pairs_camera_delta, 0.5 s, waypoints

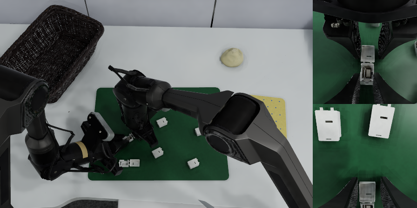R -47 75 940, 2 50 87, 56 71 -42, 26. L -90 98 925, 66 -13 74, 59 70 -41, 15. Camera 866, -1 -50 -86

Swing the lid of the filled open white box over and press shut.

R: position x=+0 y=-12 z=-16 rotation rx=+0.6 ry=-0.6 rz=+0.9 grip=-12 | L: position x=+0 y=+0 z=+0 rotation rx=-0.2 ry=+0.1 rz=+0.1 grip=-3
